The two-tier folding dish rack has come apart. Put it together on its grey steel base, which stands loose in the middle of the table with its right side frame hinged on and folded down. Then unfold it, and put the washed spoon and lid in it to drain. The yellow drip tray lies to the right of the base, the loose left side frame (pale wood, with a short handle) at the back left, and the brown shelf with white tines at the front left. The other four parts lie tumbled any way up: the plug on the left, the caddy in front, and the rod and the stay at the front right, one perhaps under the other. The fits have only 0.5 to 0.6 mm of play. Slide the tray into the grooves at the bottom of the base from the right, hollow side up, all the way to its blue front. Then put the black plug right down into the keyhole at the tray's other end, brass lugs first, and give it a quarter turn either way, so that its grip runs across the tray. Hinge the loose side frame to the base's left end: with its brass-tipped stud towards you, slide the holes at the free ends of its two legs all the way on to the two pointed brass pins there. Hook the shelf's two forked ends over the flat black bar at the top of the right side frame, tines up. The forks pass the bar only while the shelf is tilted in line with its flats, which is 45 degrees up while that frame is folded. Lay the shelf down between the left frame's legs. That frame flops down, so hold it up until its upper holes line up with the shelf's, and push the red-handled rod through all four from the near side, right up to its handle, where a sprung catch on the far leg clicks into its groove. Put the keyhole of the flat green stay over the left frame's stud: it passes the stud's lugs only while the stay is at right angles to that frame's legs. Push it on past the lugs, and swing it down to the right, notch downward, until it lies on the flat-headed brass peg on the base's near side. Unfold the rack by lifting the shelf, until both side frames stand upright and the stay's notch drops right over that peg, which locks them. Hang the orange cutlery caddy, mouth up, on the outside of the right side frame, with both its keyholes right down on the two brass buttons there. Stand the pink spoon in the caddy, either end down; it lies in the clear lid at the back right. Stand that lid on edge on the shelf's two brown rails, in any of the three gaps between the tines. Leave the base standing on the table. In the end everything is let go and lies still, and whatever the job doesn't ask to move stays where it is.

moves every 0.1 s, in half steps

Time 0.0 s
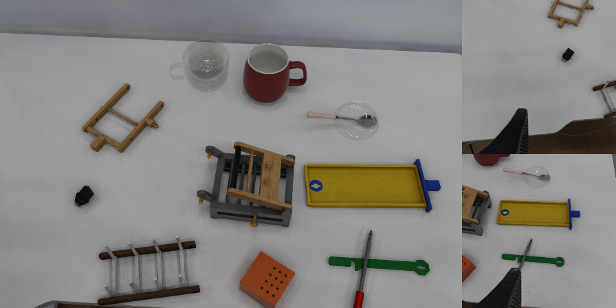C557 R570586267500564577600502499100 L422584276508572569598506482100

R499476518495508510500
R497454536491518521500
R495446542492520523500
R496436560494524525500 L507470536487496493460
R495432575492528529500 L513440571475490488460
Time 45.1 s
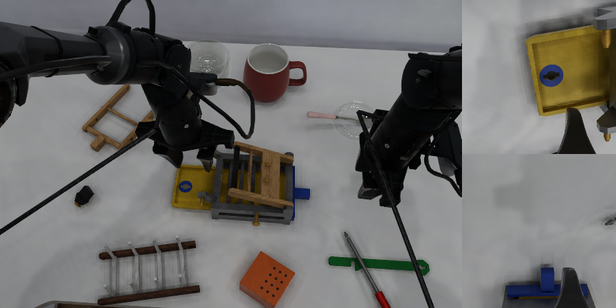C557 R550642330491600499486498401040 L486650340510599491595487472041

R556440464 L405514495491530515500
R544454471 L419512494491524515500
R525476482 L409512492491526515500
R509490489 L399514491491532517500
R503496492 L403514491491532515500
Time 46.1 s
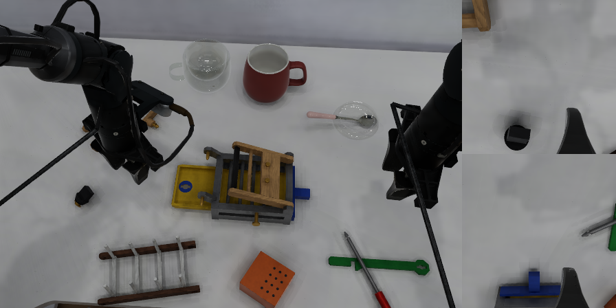C557 R556635326491600499487497401040 L458655339494599485577496437041

L407512493491530513500
L427508493493520511500
L435508491493518511500
L439508490495516508500
L441508490495516508500
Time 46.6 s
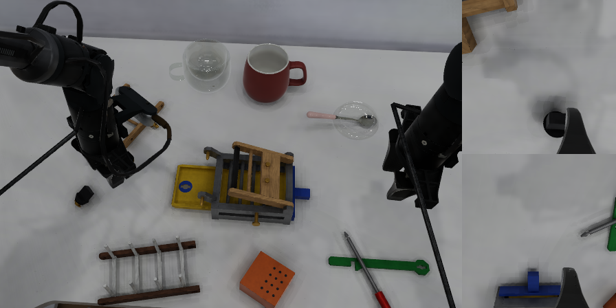C557 R556635326491600498488497401040 L449657339488598485568497427041

L443506492493514509500
L447504494493512509500
L449504492495510508500
L451506489495510508500
L451506487493510509500
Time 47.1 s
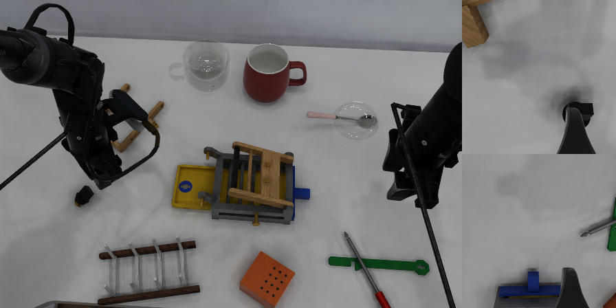C557 R556635326491600498488497401040 L444658339485598485562498422041

L453504489492510507500
L459504491494506506500
L465504488494504506500
L469502488494502506500
L471502488494502504500
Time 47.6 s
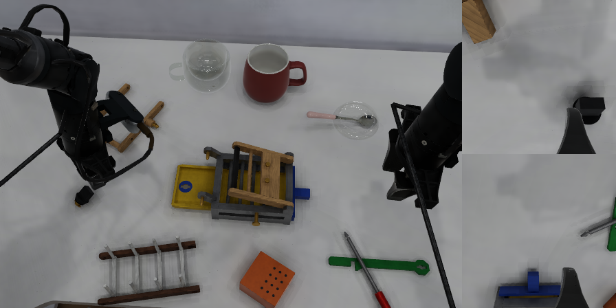C557 R556635326491600498488497401040 L442658340484598486560498420041

L471502488494500504500
L471502490492500505500
L475500492494500504500
L484500495
L491500493
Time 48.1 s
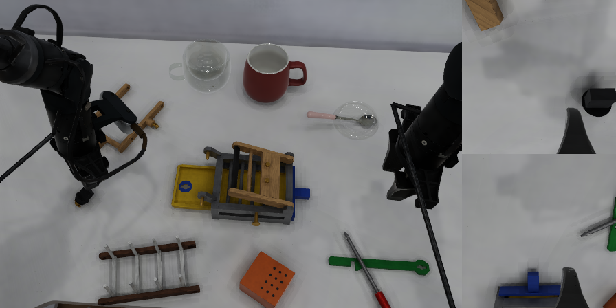C557 R556635326491600498488497401040 L439658339483597485560498420041

L495500492
L498500494
hold
hold
hold
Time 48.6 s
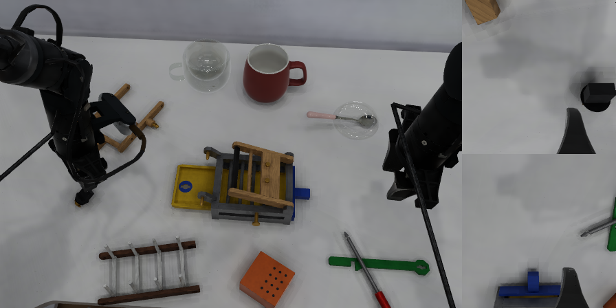C557 R556635326491600498488497401040 L439658339482597484560498420041

hold
L500520496502500498500
L500536494504500498500
L500538498506500498500
L502540502506500498500
L500536504506500498500
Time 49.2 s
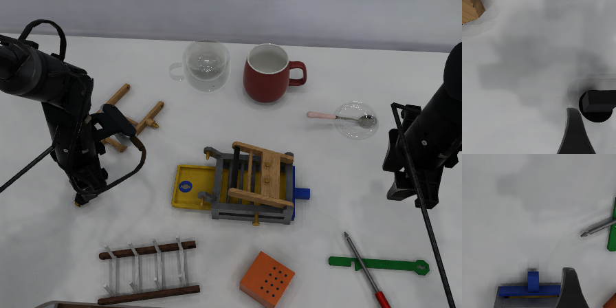C557 R556635326491600498488497401040 L438663337482597484559497419041

L500534504506498498500
L500528504506498498500
L500524504
L502524504
L502524504
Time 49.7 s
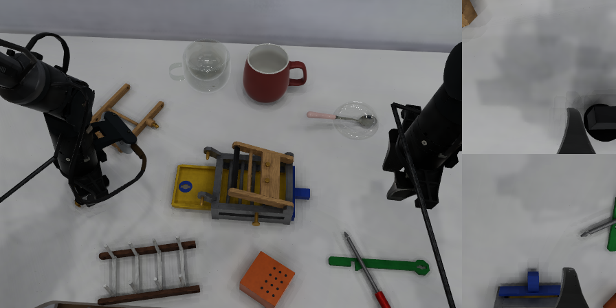C557 R556635326491600498488497401040 L438668336483597485559498419041

L500524504
L500522506
L502516506
L503510508
L503506510
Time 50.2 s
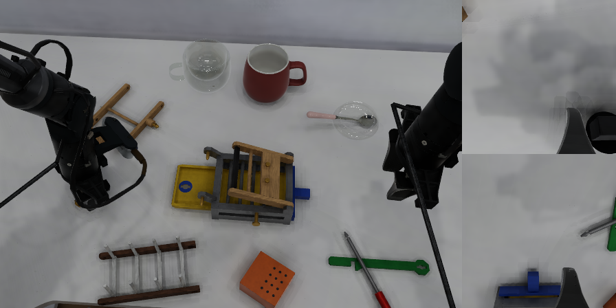C557 R556635326491600498488497401040 L438670336482597485559498419041

L503506510
L503506508
L505506510
L503504508
L502502506
L502500504
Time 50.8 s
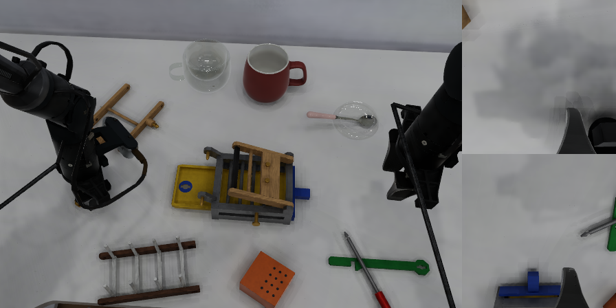C557 R556635326491600498488497401040 L438671336483598486560499420041

hold
hold
L500500502500500500460
L500500500500500500460
L500500500500500500474
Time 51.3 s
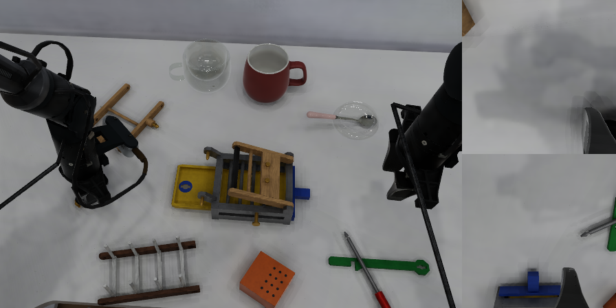C557 R556635326491600498488497401040 L438671337483598486560499420020

L500500500500500500481
L500500500500500500481
L500500500500500500481
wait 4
L494474502502502500490
L490450507506502500490
L480442527518502497490
L469444548530502496490
L460450561540504493490
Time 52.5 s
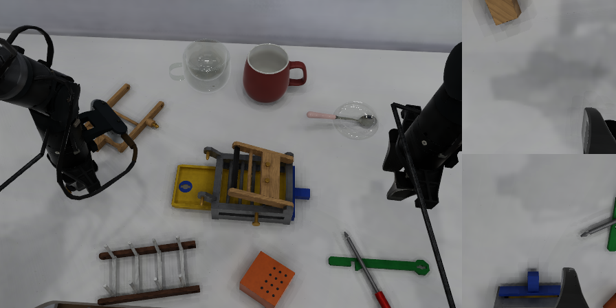C557 R556635326491600498488497401040 L435663342485599497559506420020

L459452569546504493490
L461450567549506490490
L464446563549506488490
L470446554549508486490
L473446550547508485490
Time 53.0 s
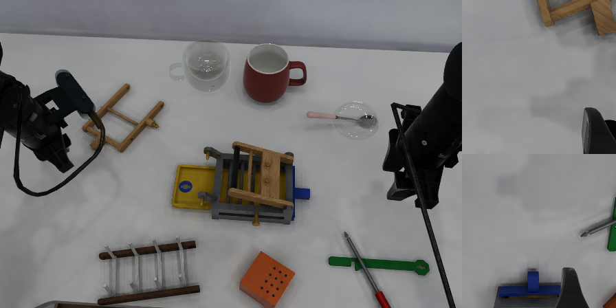C557 R556635326491600498488497401040 L426655354492595529558528423020

L484456533541510481490
L491464521535512481490
L500478506527512480490
L504488498523512480490
L516504477518512471490
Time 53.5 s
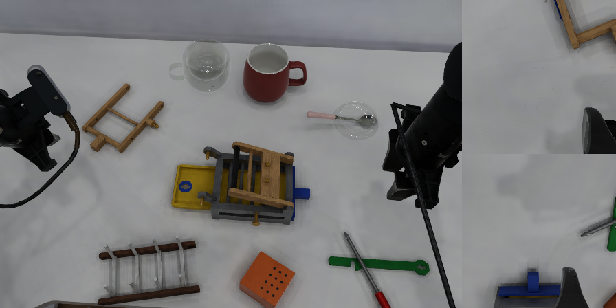C557 R556635326491600498488497401040 L424651356508588547556535425020

L525516460515514463490
L536530445507514455490
L543538435503512454490
L535526453500508466490
L535522455498506466490
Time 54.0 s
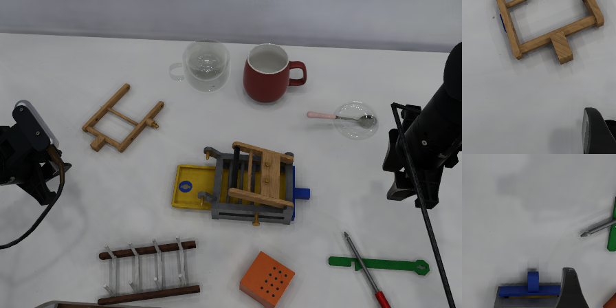C557 R556635326491600498488497401040 L430658346534580549559522422020

L535520455497504464490
L531516460498502468490
L531514462496502470490
L528512466496500474490
L526510468496500474490
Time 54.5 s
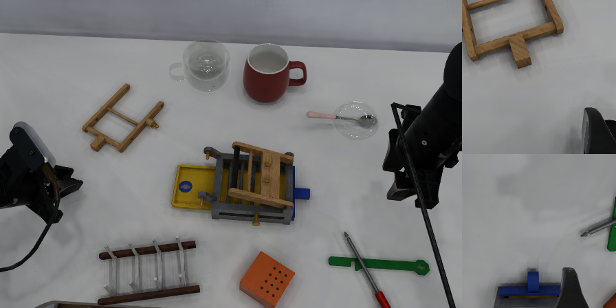C557 R556635326491600498488497401040 L435662340550573547561509421020

L518504477499500482490
L513506485499500488490
L511510489499502492490
L509510491502502494490
L506510496
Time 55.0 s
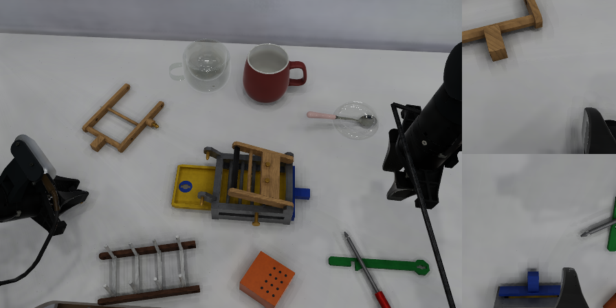C557 R556635326491600498488497401040 L437664336555570545562502421020

L504510500
L500512504
L500514506502498500490
L500508506
L500502504
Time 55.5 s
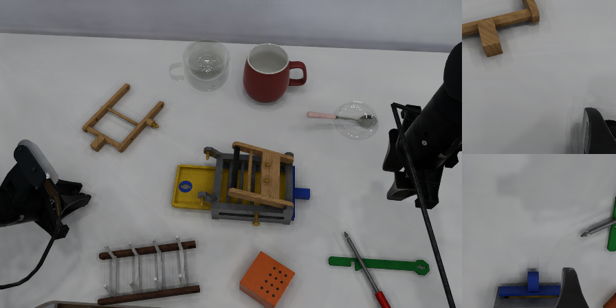C557 R556635326491600498488497401040 L438666336556570545561502421020

hold
hold
hold
hold
hold
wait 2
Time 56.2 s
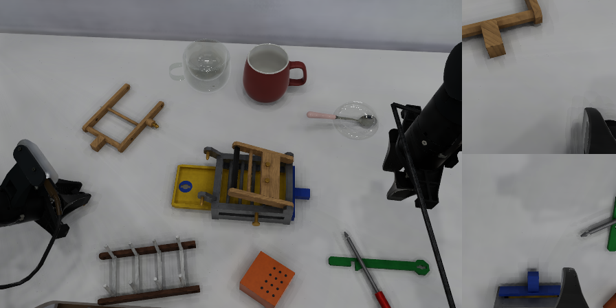C557 R556635326491600498488497401040 L438666337555569546562503422020

hold
hold
L500502498500500500523
L500502498500500500523
L500500500500500500517
hold
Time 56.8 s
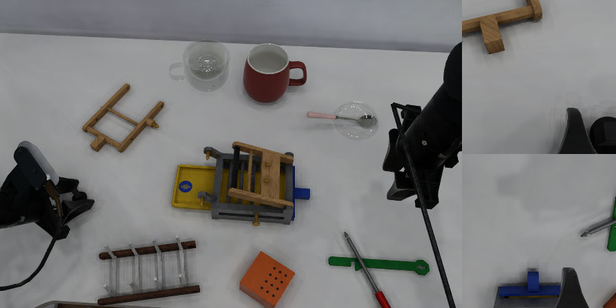C557 R556635326491600498488497401040 L438667336555570546562503422041

L500496502
L500496502
hold
L481476485
L462456469500502502500
L456456471500502506500
L464468476499504508500
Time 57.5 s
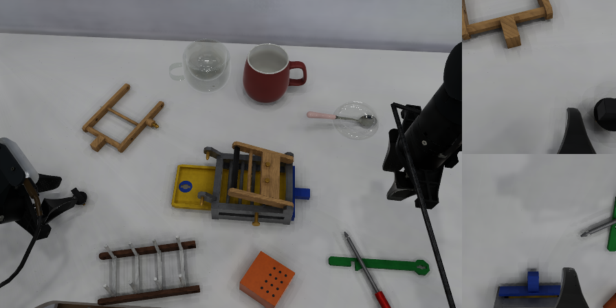C557 R556635326491600498488497401040 L431662335553570548563505422041

L470484498499502518500
L469492512500500528500
L464494529499498536500
L459494537499496542500
L455490545497494544500
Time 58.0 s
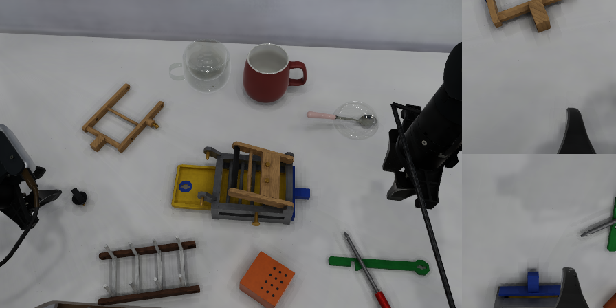C557 R556635326491600498488497401040 L424660338537580547560518422041

L454484551497492546500
L458478551495490546500
L461474549491488545500
L474476536487486537500
L484480525484486531500
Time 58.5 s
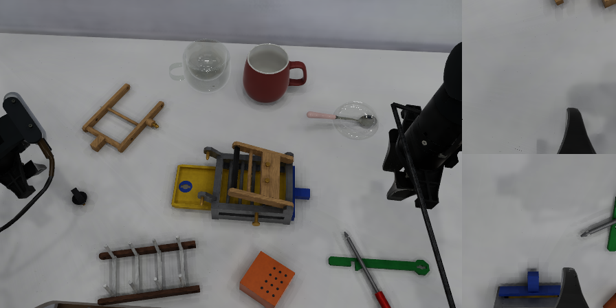C557 R556635326491600498488497401040 L417656348508589544556532424041

L499486510480486524500
L508490501477488520500
L527498484469488514500
L542502471463488513500
L555504456458492507500
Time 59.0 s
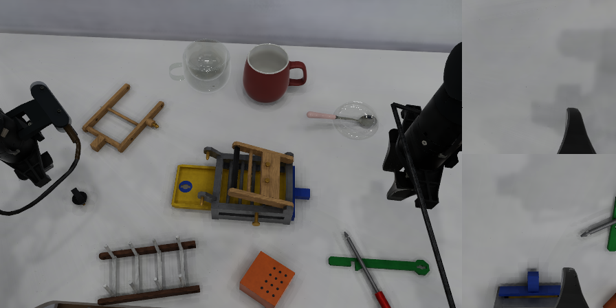C557 R556635326491600498488497401040 L421656347493596526558525423041

L557504452460494501500
L551504454466496498500
L543504459472496498500
L535504463476498498500
L530504468480500497500
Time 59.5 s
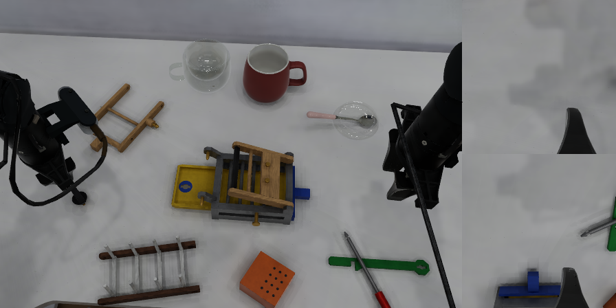C557 R556635326491600498488497401040 L430655340493600507560510421041

L524504472484500497500
L520504476486500499500
L519504479488500499500
L517504481488500499500
L517504481488500499500
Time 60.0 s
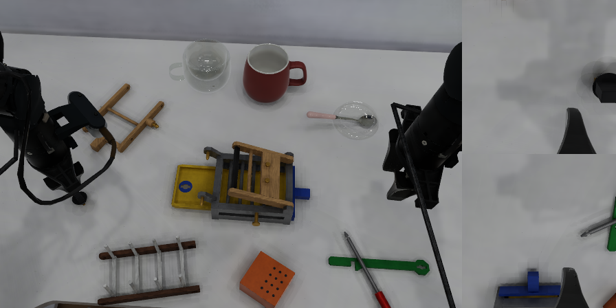C557 R556635326491600498488497401040 L434655337494600500560503420041

L517504481488500499500
L513504483490500499500
L507504487494500500500
L505504492
L503504492
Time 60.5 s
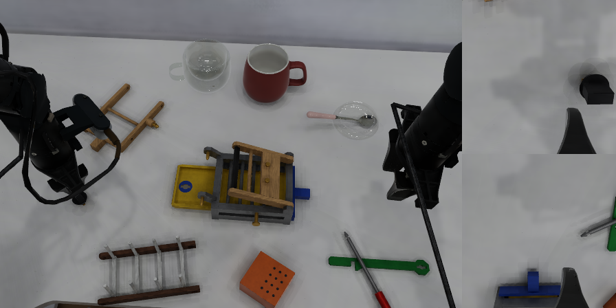C557 R556635326491600498488497401040 L435655335495600497560501420041

L501504492
L502504494
L502502494
L500502496
hold
hold
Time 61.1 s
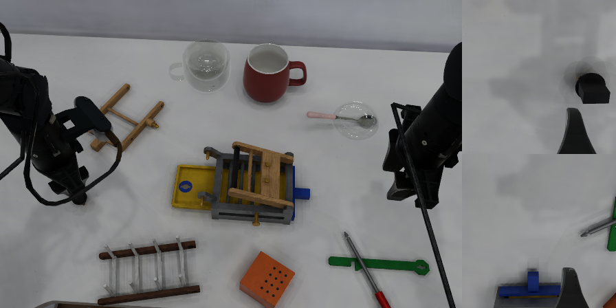C557 R556635326491600498488497401040 L436656334494600495560500420041

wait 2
L496518502
L494534504
L492542507500498500500
L493536513
L495528514506498500500
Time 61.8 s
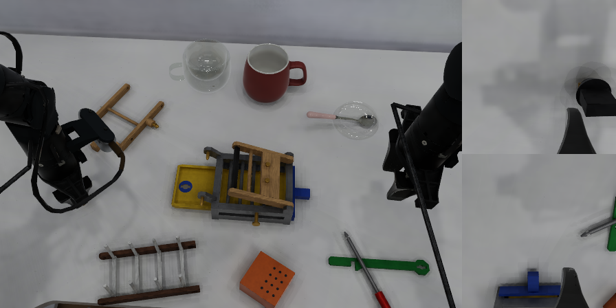C557 R556635326491600498488497401040 L435662333494599492561497420041

L497522514506498500500
L497520512506498500500
L497518510
L497518510
L497518512
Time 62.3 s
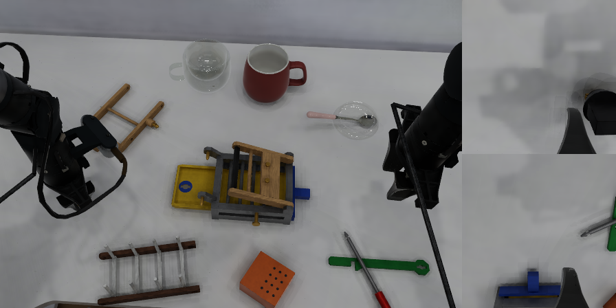C557 R556635326491600498488497401040 L435666333494599492561498421041

L499516512
L497508512
L497502510
L497500510
L497500510
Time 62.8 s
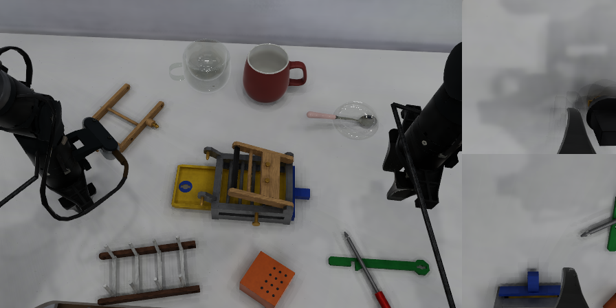C557 R556635326491600498488497401040 L435668334494600493561498421041

L497500510
L499500508
L498500504
hold
L500500500500500500460
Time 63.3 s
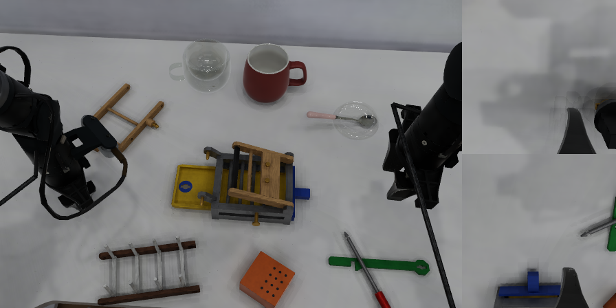C557 R556635326491600498488497401040 L435668335494600495561499421033

L500500500500500500460
L500500500500500500475
L500500500500500500476
L500500500500500500476
L500500500500500500476
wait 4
L500500498500500500514
L500500500500500500507
hold
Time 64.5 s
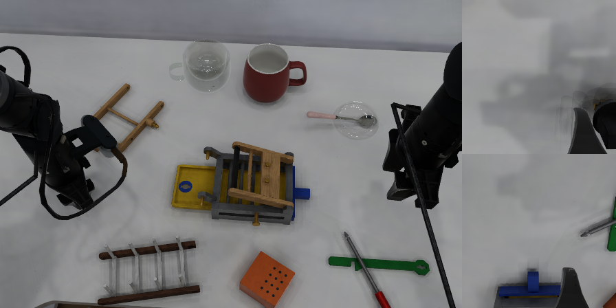C557 R556635326491600498488497401040 L435668335494600495561500421032

hold
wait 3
L502496496
L502492494
L500492494
L500492496
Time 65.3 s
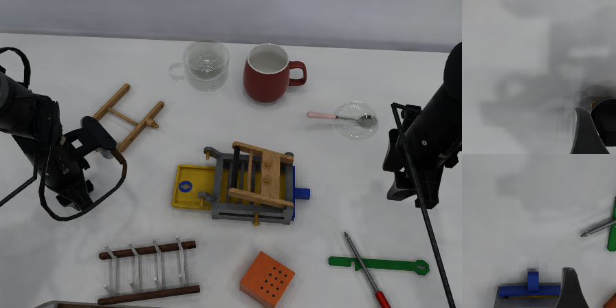C557 R556635326491600498488497401040 L435668334494600494562499421031

L500492500
L500492500
L500492500
L500492500
L500494500
hold
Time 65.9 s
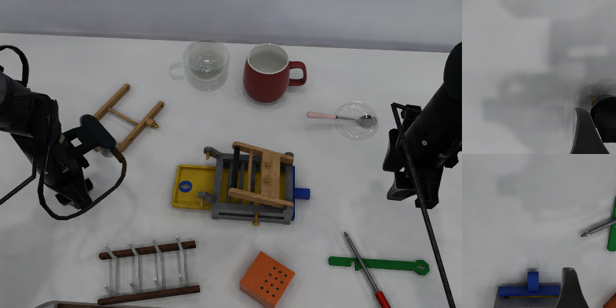C557 R556635326491600498488497401040 L435667334494600495562500421031

hold
L500500498498500500469
L500500500498500500469
L500500500498500500481
L500500500498500500481
L500500500498500500481
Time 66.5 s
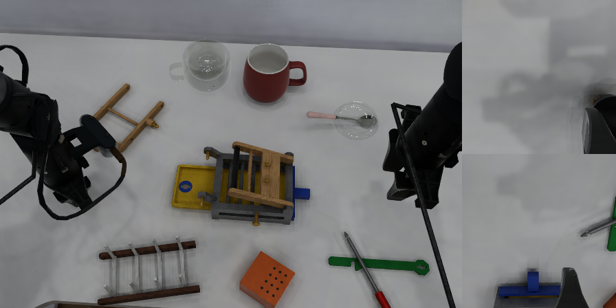C557 R556635326491600498488497401040 L435667334494600495562499421019

hold
hold
hold
hold
hold
L510476501500496500490
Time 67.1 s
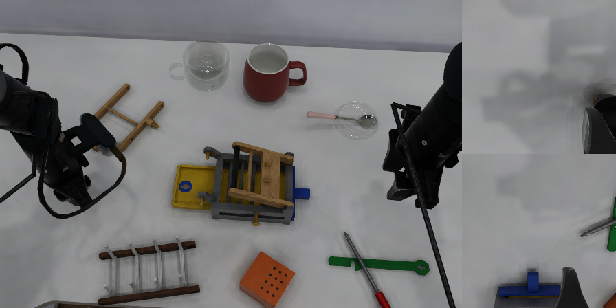C557 R556635326491600498488497401040 L435667335494600494562499421019

L520452503500492500490
L544450503498482502490
L565462505496472502490
L581478504494464502490
L586486504492460503490
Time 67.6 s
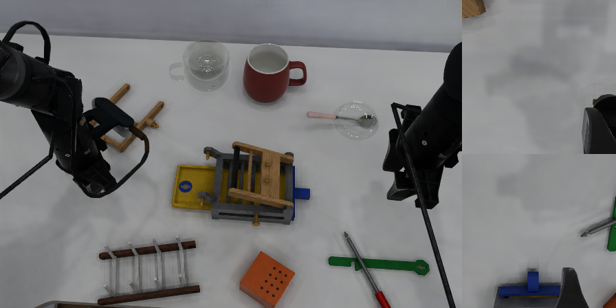C557 R556635326491600498488497401040 L445659336493599491573499432019

L568496499492466503490
L570500495492464503490
L576502495490460505490
L566502495492466503490
L572500495492464503490
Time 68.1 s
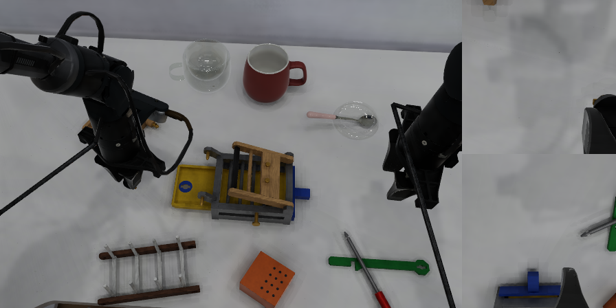C557 R556635326491600498488497401040 L459658337493599486587499451019

L576500497490460503490
L566500495492466503490
L566500493492468503490
L562502494492468503490
L560502496492470503490
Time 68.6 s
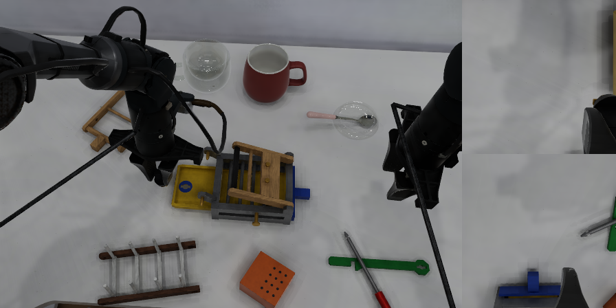C557 R556635326491600498488497401040 L473658338495598481596499472019

L546502495494476502490
L538506493494480502490
L532512496494484502490
L526514496496486500490
L518516497496490500490
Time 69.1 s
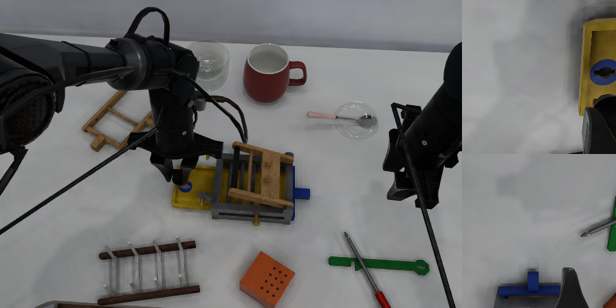C557 R556635326491600498488497401040 L479659339496597478599500483019

L510516497498494500490
L508518499
L506518502498496500490
L506520504
L504514502500496498490
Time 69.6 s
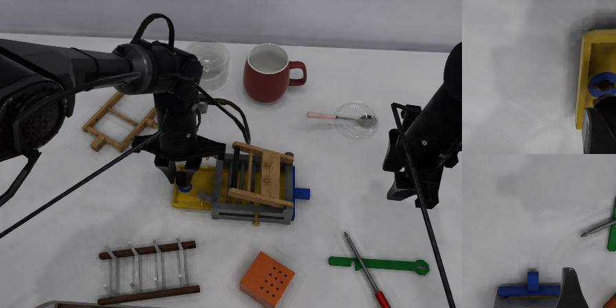C557 R556635326491600498488497401040 L480662340496597477599500485019

L502508498
L502506498
L502506500
L502506500
L502504500
L502504498
L500504498
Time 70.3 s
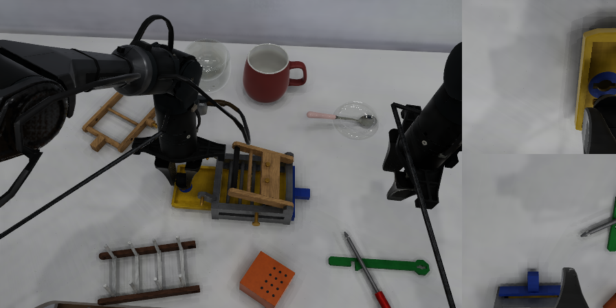C557 R556635326491600498488497401040 L480663339497597477599500486019

hold
hold
hold
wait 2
L500502500496498500490
L500502502494498500490
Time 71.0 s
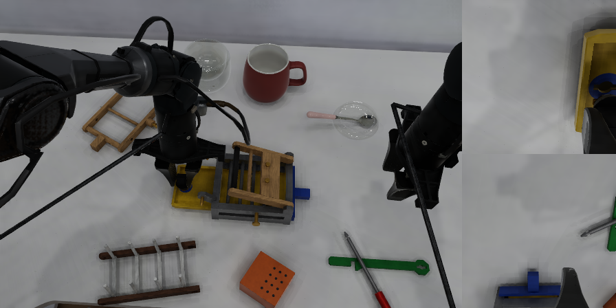C557 R556635326491600498488497401040 L480664339497597476599500487020

L500504506
L498502506
L498500506
L498500504498504502490
L498502504
